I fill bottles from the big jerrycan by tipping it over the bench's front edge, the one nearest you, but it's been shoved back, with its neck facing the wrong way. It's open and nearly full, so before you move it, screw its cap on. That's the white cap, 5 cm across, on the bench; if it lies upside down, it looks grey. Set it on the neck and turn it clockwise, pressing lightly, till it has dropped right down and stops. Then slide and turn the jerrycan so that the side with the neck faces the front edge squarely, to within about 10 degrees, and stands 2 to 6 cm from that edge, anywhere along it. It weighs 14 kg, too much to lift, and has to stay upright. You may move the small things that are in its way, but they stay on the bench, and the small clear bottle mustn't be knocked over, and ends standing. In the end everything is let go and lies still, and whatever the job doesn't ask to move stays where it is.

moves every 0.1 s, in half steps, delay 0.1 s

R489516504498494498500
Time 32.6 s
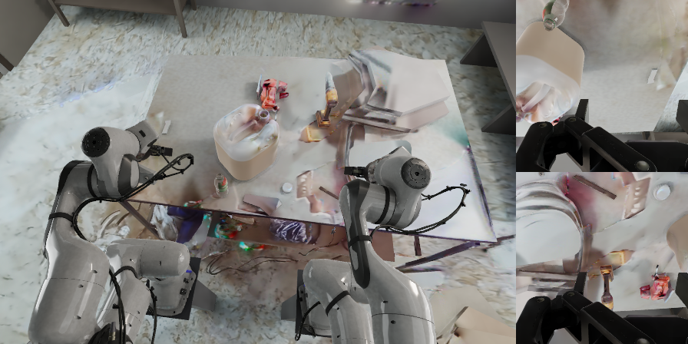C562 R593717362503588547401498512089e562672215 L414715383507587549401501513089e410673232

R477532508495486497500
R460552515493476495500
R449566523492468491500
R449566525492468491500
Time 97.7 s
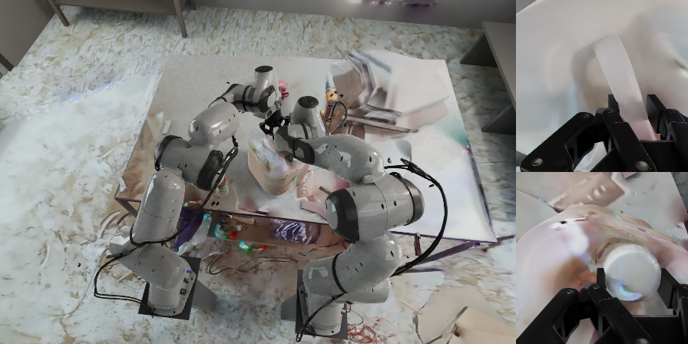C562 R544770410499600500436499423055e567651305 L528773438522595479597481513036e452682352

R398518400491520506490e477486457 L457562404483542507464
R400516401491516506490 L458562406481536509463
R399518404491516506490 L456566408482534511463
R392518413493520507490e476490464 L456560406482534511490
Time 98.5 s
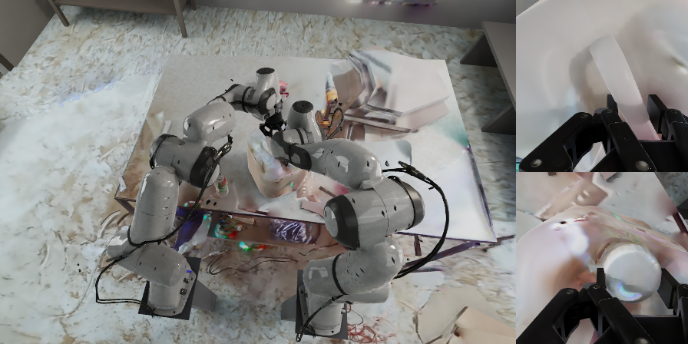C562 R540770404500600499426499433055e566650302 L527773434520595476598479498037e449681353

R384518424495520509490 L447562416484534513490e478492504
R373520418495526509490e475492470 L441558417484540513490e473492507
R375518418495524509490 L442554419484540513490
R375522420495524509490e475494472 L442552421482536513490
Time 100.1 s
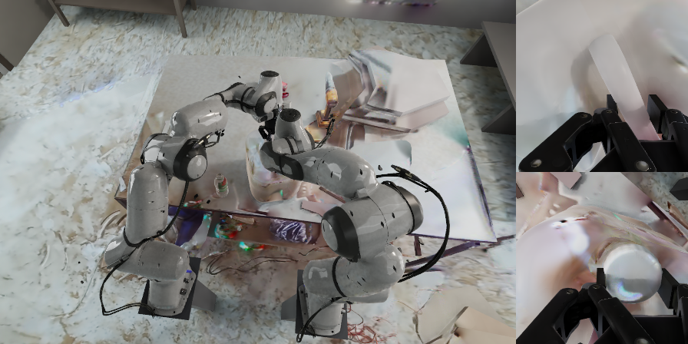C562 R528770395500600499411500454055e563648297 L524774427512595472594480473038e440680357

R362502454502526512490 L421546451488536514490e458504517
R367500456502524512490e480500489 L421540454488532514490
R357500455502528512490 L417540451487536516490
R356494461504526513490 L415534455489536516490
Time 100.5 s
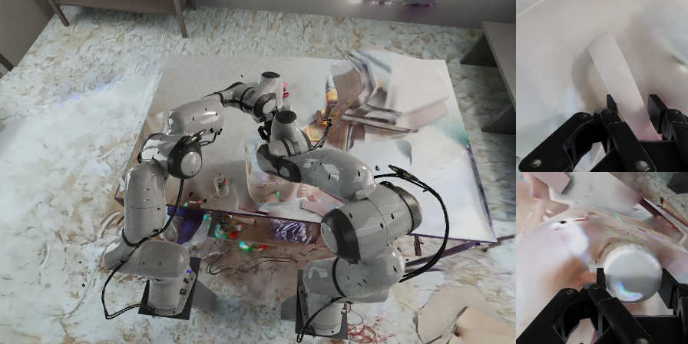C562 R525770393500600498408500460055e562648296 L523774425510596472592481465038e437681358

R355486468504530513490e481500493 L412526462489534516490e462508515
R355490468504526513490 L414530460489534516490e455512520
R368488474506516513490 L419532465489526516490
R367488480506520513490e482502499 L417530465487526516490
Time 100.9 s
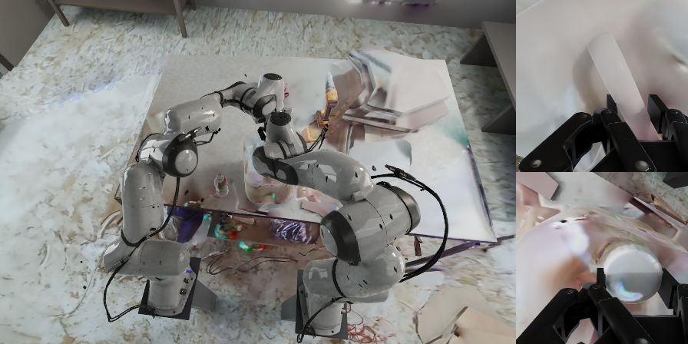C562 R522770392500600498406500467055e561648296 L521774423506596472589482458039e435681359

R361486483507524515490 L415528464487530516490
R362488487509522515490e481504505 L415526464487528516490e460514517
R362490489509520515490 L415530464487528516490e455518520
R369494494509516515490 L415526468487524516490
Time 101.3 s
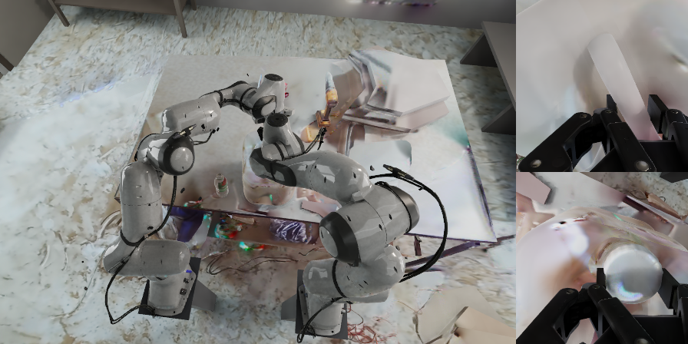C562 R518770390500600498403500474055e561648295 L520774421503596472586483452039e433682360

R380488500509514515490e486504511 L421528475488518514490
R379490502509518515490 L419526475488520514490e461520519
R379488502509516515490 L419530475489520516490e457522519
R381486504509516515490e484506513 L419530477489518516490
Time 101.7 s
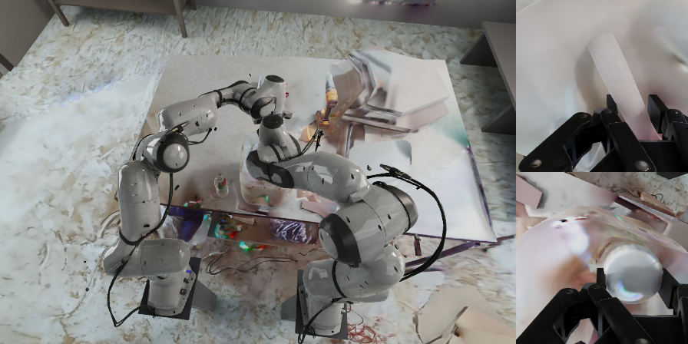C562 R515770389500600499402500478055e560648295 L519774420501596471583483447038e430684362

R381488504509514515490 L419530477489518516490
R392484506509508515490 L424532480488514514490
R402488510509504515490 L429532486490510514490
R409490513509502515490 L431532489490506514490
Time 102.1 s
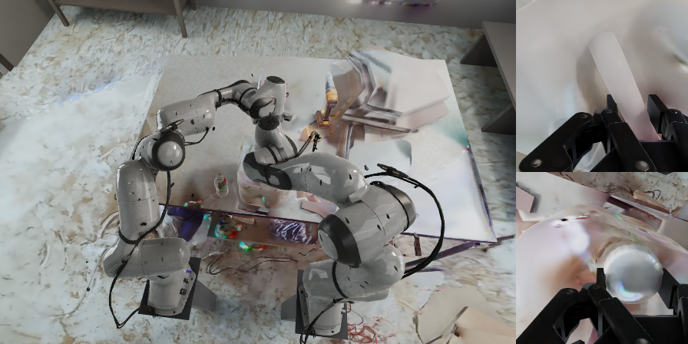C562 R512770388500600499401500483055e560648295 L517774418498596471581484443038e427686363

R411490513509502515490 L431532489490506512490
R411490513509502515490 L431532489490506514490
R411492513509502515490 L431532489490506514490
R411492513509502515490 L434532491490506514490
R500500500500500500490 L500500500500500500490
hold
R500498498 L500500502
R502498498
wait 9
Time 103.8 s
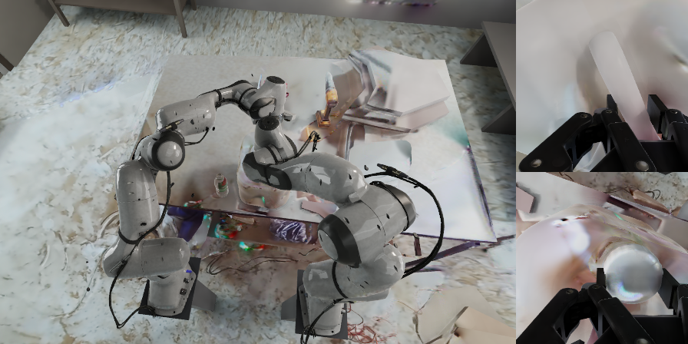C562 R512770388500600499401500483055e560648295 L517774418498596471581484443038e427686363

R502498498500500500516 L500500502500500500528
R502498498500500500516 L500500502500500500528
R502498498500500500516 L500500502500500500528
R497498496500500500509 L499504506500498500523
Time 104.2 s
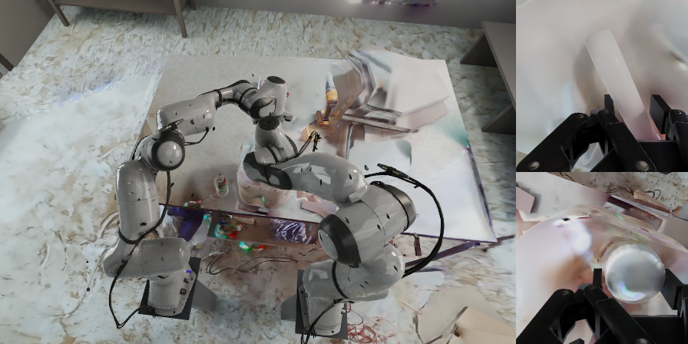C562 R512770388500600499401500484066e560648295 L518773417498596471580484442048e427686363

R493498493 L494510513500494500514
R493498493 L492512513500494500505
R493498493 L494512511
R493498493 L499512508
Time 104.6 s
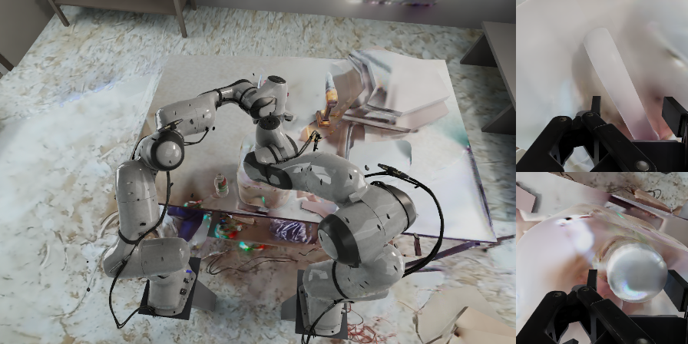C562 R512770388500600499401500484070e560648295 L517773418497596471580484442066e427686363

R493498493 L505510505
R495498493 L509506503
R495500495 L511504502
R495500495 L511504502
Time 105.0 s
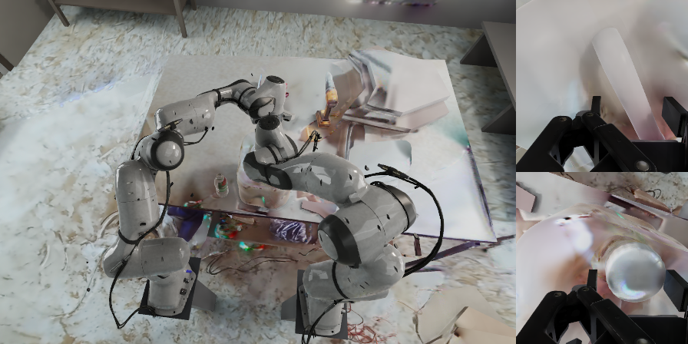C562 R512770388500600499401500483070e560648295 L516773418497596471580485442066e427686363

R497500494 L508502501
R497480494 L507482507499492492500
R497460494 L506460513498484486500
R499430494 L505432517494474479500
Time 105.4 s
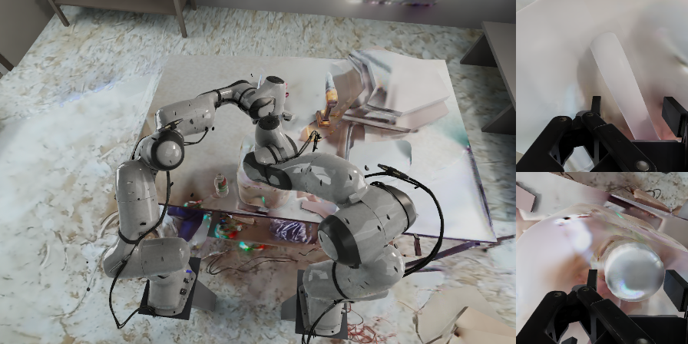C562 R511769388500600500401500483070e560648294 L518773419500596471582483445066e425686364

R508406497 L501408520491466471500e427492500
R528392497 L488386522491464469500e414484494
R544388497 L479372520489464469500
R554402495 L465380508490476477500
